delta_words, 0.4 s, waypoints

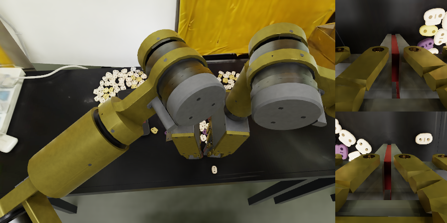R 117 535 204, -5 100 1, -5 1 -100, 0. L 86 541 202, 25 97 -1, 6 -1 100, 0. Camera 559, 2 86 51, 100 -2 0

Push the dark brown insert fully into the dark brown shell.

R right 4 up 27 near 4 tipnear 1 tipleft 1 open 24 L left 8 up 28 near 1 tipaway 0 open 22
